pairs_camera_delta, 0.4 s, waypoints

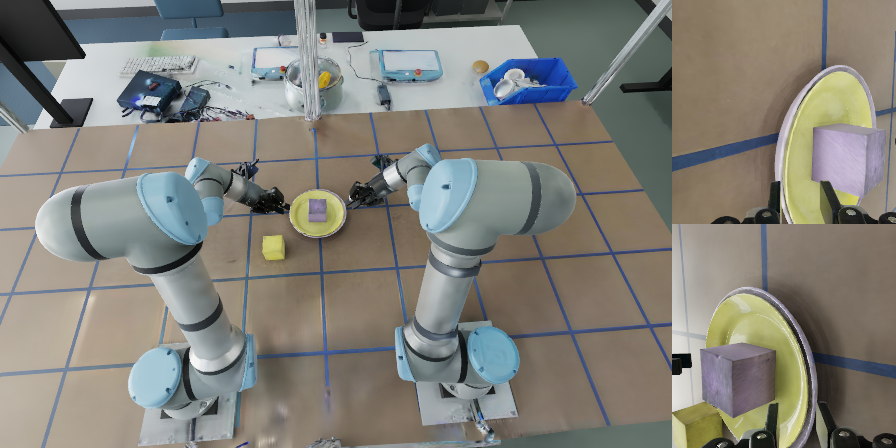R 53 -68 1155, -70 40 60, 71 30 63, 29. L -174 -52 1152, 70 31 65, 71 -39 -58, 30. Camera 1038, 0 -50 -87

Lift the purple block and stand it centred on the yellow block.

R: position x=+10 y=-6 z=-8 rotation rx=-0.1 ry=-0.1 rz=+0.0 grip=+1 | L: position x=-9 y=-4 z=-9 rotation rx=-0.3 ry=+0.0 rz=+0.0 grip=-1
